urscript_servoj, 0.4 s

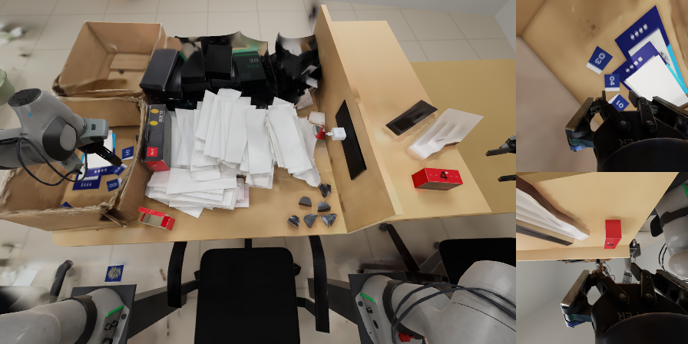R joints -134 74 103 -124 -9 85 -89, 316 -624 349, 5 87 -50, -100 7 3, 66. L joints 5 17 1 -136 -2 153 41, 511 499 54, 1 0 -100, 56 83 1, 57. Camera 124 -26 793, 40 -4 -92, -4 -100 3
servoj([-2.3467, 1.2946, 1.7960, -2.1649, -0.1581, 1.4812, -1.5607]) # right
rq_move(64) # right
servoj([0.0819, 0.2886, 0.0121, -2.3650, -0.0399, 2.6786, 0.7236]) # left
rq_move(90) # left

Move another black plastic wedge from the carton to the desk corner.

rq_move(63) # right
servoj([0.2761, 0.3037, -0.1872, -2.3071, -0.3566, 2.7119, 1.2716]) # left
